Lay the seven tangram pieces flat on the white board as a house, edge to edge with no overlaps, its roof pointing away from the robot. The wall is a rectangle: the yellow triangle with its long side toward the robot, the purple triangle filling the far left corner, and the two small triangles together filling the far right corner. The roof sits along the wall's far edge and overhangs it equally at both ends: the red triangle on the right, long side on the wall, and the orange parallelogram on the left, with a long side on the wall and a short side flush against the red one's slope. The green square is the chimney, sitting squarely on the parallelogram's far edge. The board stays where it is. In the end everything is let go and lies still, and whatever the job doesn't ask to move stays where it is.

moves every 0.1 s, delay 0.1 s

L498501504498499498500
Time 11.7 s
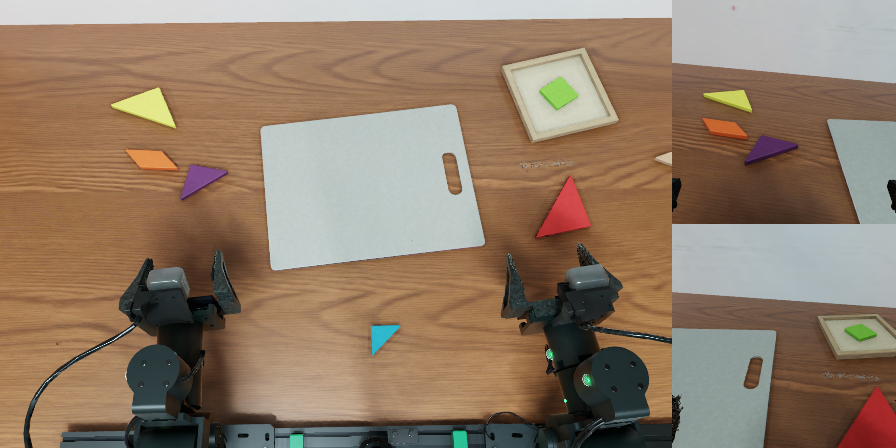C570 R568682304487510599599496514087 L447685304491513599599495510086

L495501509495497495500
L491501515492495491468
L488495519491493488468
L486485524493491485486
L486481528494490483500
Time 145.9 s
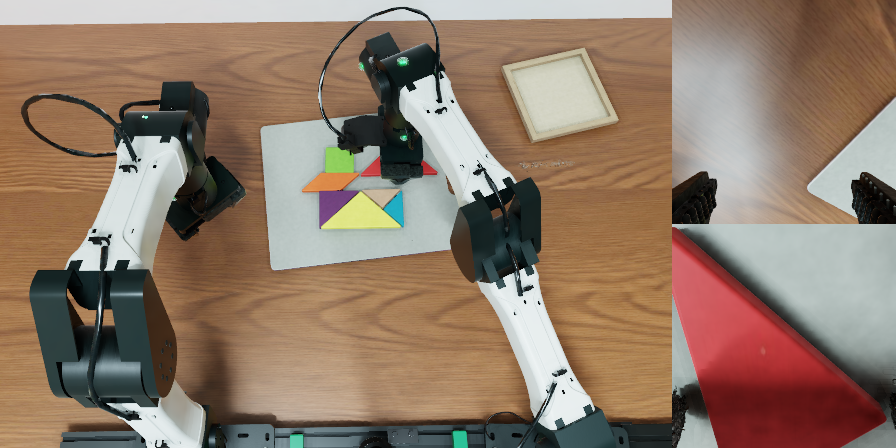C570 R524723359501600500498500600082 L451702325500600499575501566054

R496455510510500505500
R495446512512500506500
R500456511511506505500
R505473511509511504500
R509490506505518503460
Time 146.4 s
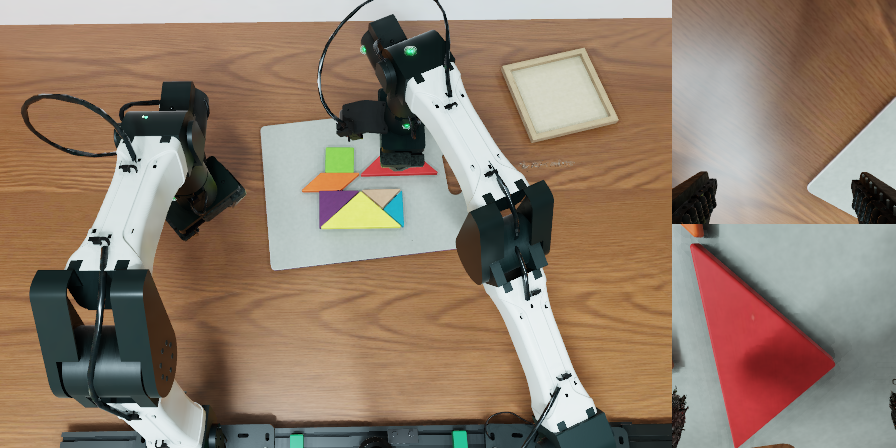C570 R523711362496599510501490600082 L451702325500600499575501566054

R513499504503523502460
R516501505503527502460
R517497507504528502460
R518494509506529502468
R518493509506529502492
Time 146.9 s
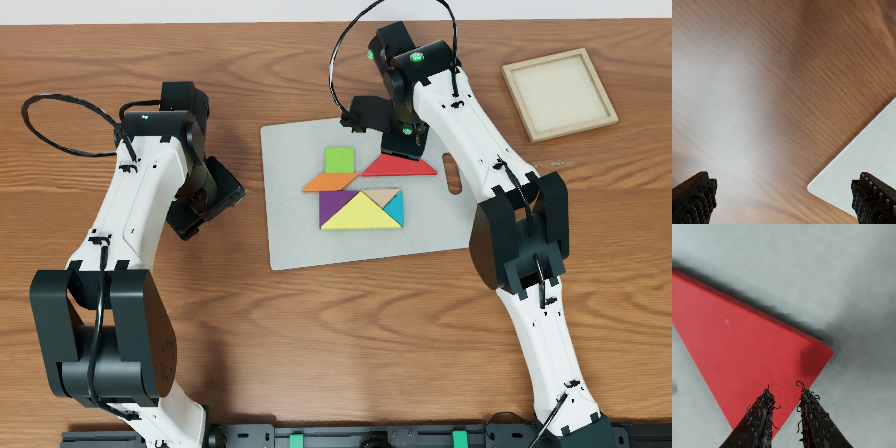C570 R525716362496599512529490595000 L451702325500600499575501566054

R515491507505522501500
R514491507505520501500
R513492508505519501500
R513492508505519501500
R514492509505520501500
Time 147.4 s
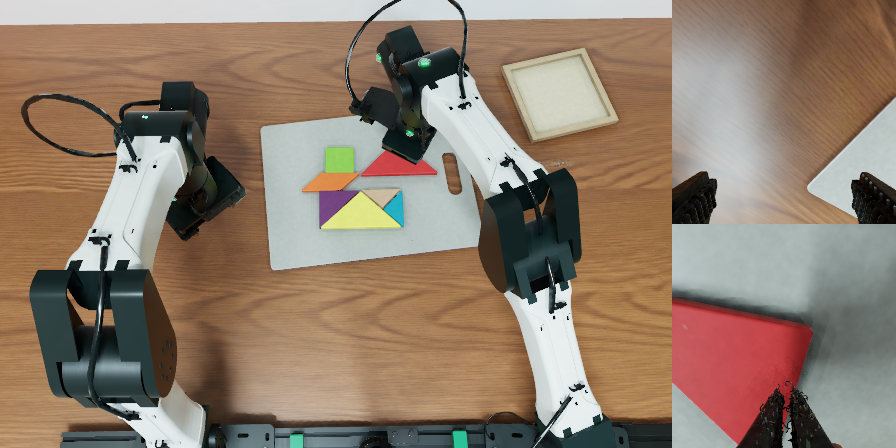C570 R528717362498599515551489585000 L451702325500600499575501566054

R515492509506520502500
R512491508506515501500
R511489507505513500500
R510489507505511500500
R509489507505508500500
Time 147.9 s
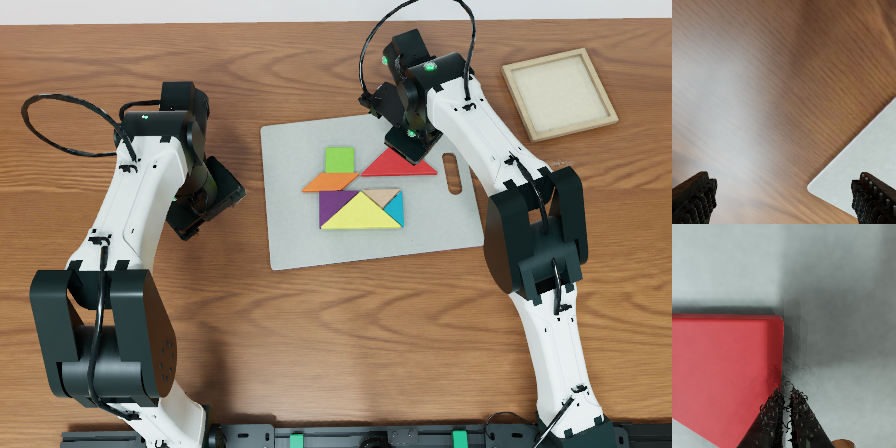C570 R530719363499599517565488575000 L451702325500600499575501566054

R508488506504506500500
R508487507504504499500
R508487507504503499500
R508487507504503499500
R506488507504502500500
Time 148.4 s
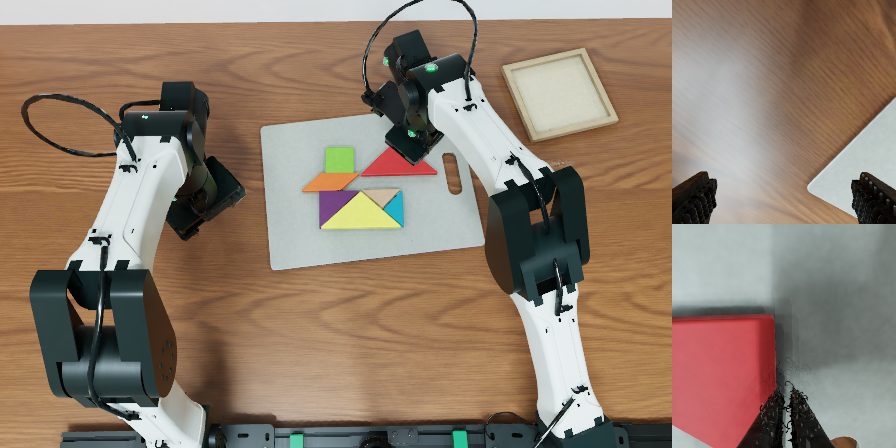C570 R531718363499598517568488573000 L451702325500600499575501566054

R504491505503501500500
R501496503
hold
R499502500
R499502500
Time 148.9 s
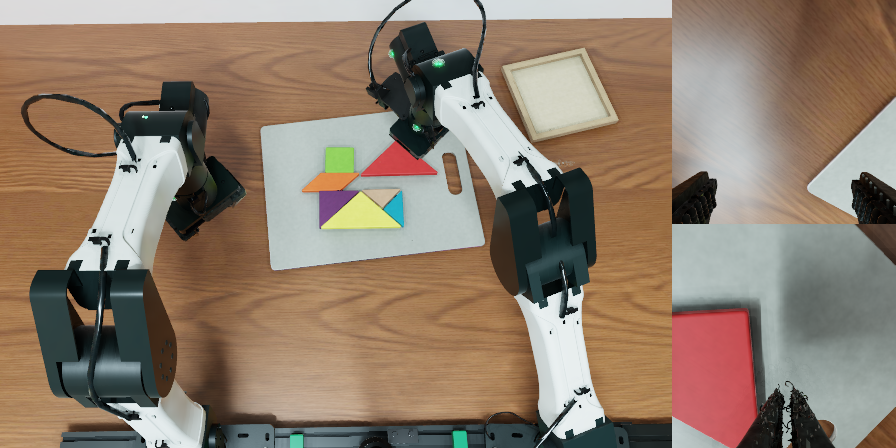C570 R533715365500598521569485571000 L451702325500600499575501566054

R499502500
R499502499
R499502499
R499502499
R499502499
R500502499
R499502499
R500502499
R500502499
R499502499
R500502499
R500502499
R500502499
hold
R499507499499500500500
R499511499498500500500
R499513498
R499515498497500499500
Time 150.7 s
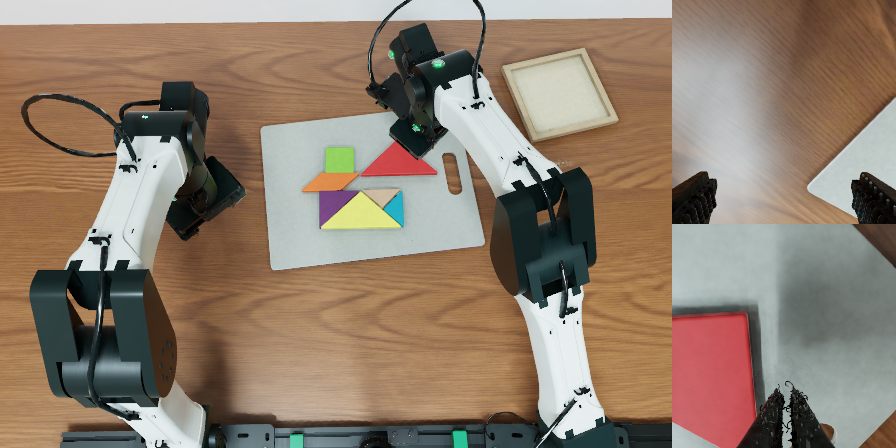C570 R533716365500598521569485571000 L451702325500600499575501566054

R500517497496500499500
R500519498496500499500
R500521498496500498500
R500521497496500498500
R500520498496500499500
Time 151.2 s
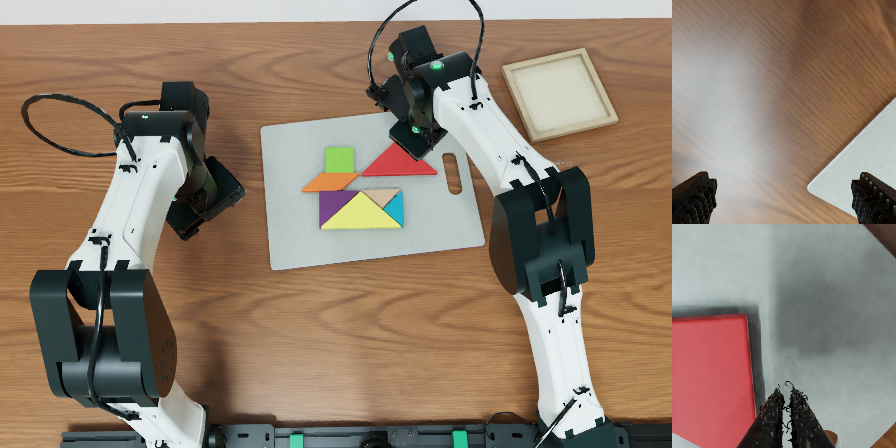C570 R533718365500598520569485571000 L451702325500600499575501566054

R500516499497500499500
R500516499497500499500
R500514499
R500514499
R500514499
R500514499
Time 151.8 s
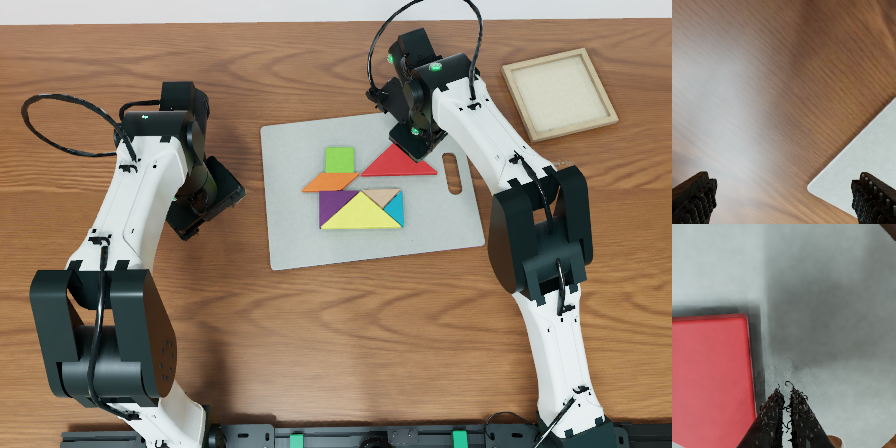C570 R533719365500598519569486571000 L451702325500600499575501566054

R500511500
R499505501
R499499502
R499497503
R499497503
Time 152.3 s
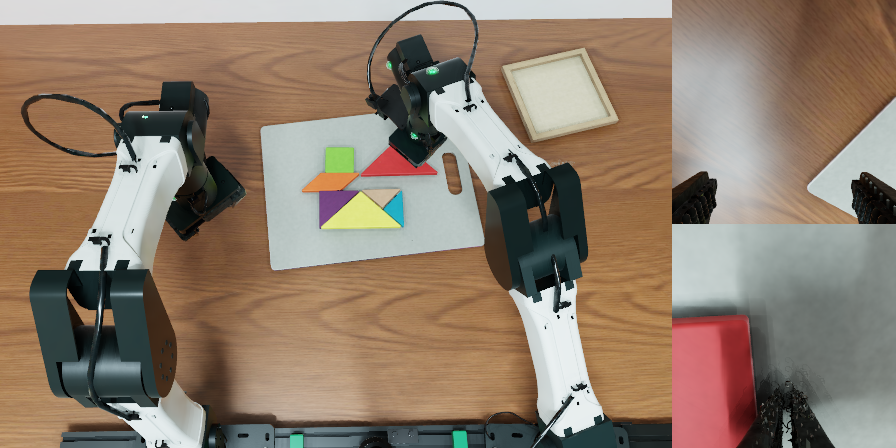C570 R533723364501599517569487572000 L451702325500600499575501566054

R499497502
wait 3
R497500497498500502500
R495500495497500504500
R492501492496499506500
R490502490495499507500
